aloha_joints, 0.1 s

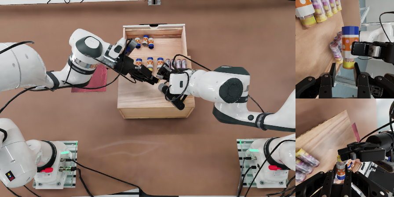R joints 20 -14 37 -146 -39 176 -46, 306 -18 296, 47 49 -74, 42 61 67, 28. L joints -54 0 14 -135 -84 119 43, 283 18 285, -35 -84 -41, -21 -36 91, 35. Camera -50 27 1046, 32 2 -95, -1 -100 -3
[-0.942, 0.005, 0.240, -2.362, -1.467, 2.077, 0.752, 0.39, 0.341, -0.238, 0.649, -2.550, -0.679, 3.070, -0.800, 0.32]

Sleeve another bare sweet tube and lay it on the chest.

[-0.919, -0.042, 0.275, -2.376, -1.391, 2.043, 0.763, 0.40, 0.408, -0.232, 0.603, -2.547, -0.620, 3.033, -0.883, 0.00]
